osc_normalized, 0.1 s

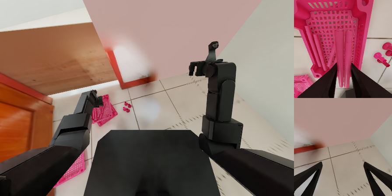R 607 -273 456, 83 -9 -55, -2 -99 14, 99. L 518 421 119, 1 -1 -100, 34 -94 1, 30. Base. Camera 220 25 770, 50 0 -87, 0 -100 0

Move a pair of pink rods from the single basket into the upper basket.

[0.000, 0.000, 0.000, 0.000, 0.000, 0.000, -0.99, 0.012, -0.001, -0.012, 0.003, 0.007, 0.002, 0.52, 0.000, 0.000, 0.000]
